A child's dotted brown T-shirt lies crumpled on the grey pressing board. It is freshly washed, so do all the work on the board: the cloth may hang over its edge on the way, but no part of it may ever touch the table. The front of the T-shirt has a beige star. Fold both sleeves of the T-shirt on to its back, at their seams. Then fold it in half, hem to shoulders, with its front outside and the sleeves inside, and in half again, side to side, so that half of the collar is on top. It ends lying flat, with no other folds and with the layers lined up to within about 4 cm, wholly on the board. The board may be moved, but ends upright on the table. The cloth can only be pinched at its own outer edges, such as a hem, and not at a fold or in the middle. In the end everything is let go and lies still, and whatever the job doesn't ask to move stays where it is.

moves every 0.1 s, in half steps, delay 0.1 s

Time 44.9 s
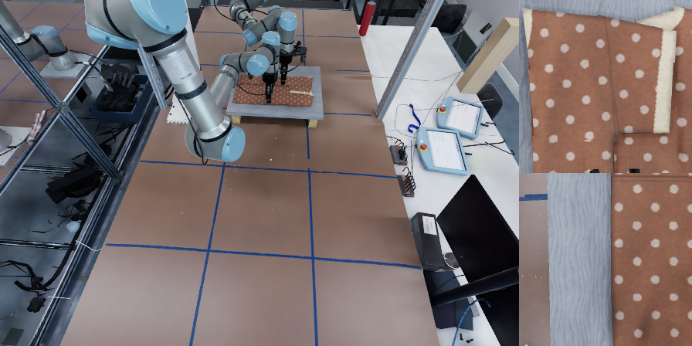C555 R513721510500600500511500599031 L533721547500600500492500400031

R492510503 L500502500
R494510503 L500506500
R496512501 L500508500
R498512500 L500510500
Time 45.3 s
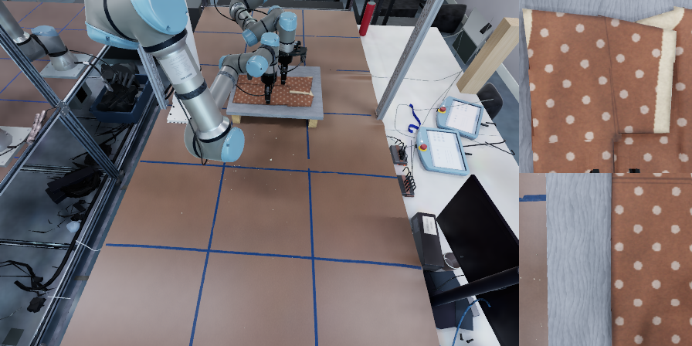C555 R513722510500600500510500600031 L533721547500600500492500400031

R498510500 L500510500
R498510500 L500510500
R498510500 L498510498
R498510500 L498510498
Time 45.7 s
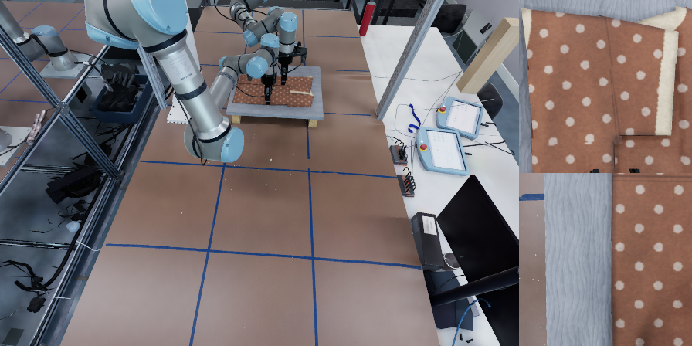C555 R513723510500600500510500600031 L533722547500600500492500400031

R498508500 L498510498
R498508500 L498510498
R498508500 L496510499
R498508500 L496510499
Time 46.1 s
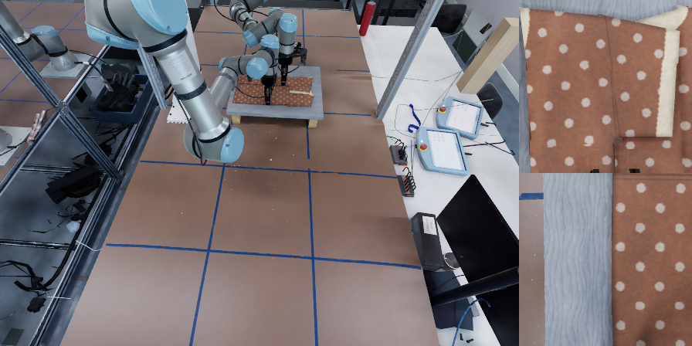C555 R513724510500600500510500600031 L533722547500600500492500400031

R498508502 L496510499
R498508502 L496510499
R498508502 L498508500
R498506500 L498508500
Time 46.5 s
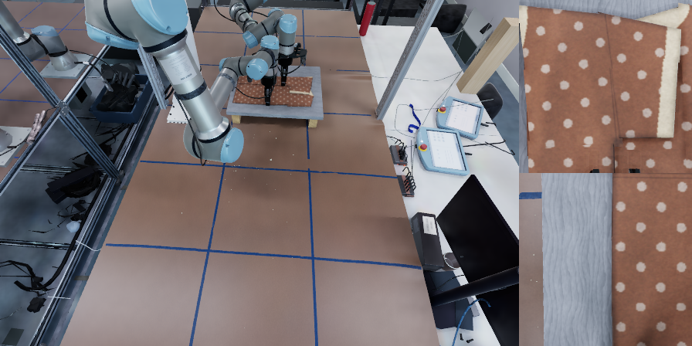C555 R513725510500600500510500600031 L533723547500600500492500400031

R498504500 L498506500
R498502500500500500468 L498504498500498500469
R498502500500500500468 L496504499500498500469
R498502500500500500468 L496502499500498500469
